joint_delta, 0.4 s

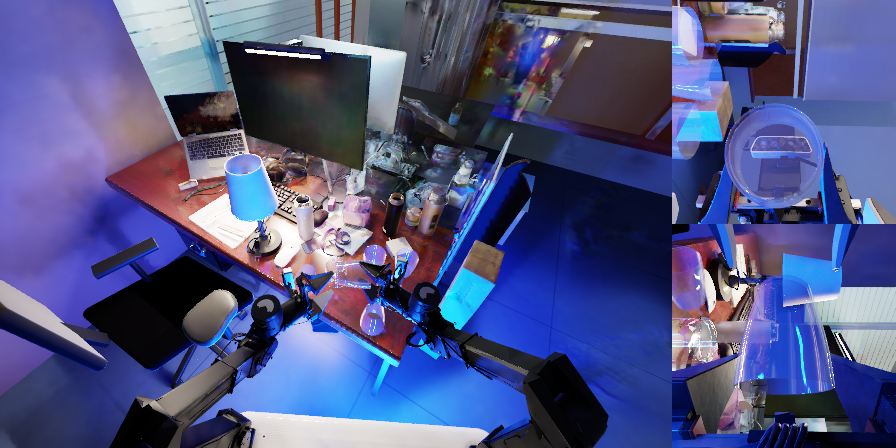R joints 34 91 46 46 -19 89, 364 12 215, 61 80 -1, 0 0 100, 73. L joints -21 69 27 43 26 -89, 324 97 215, 69 -73 0, 0 0 100, 87. Camera -52 56 846, 69 4 -73, 6 -100 0

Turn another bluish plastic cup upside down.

R500500499500500500477 L486570547523497502501
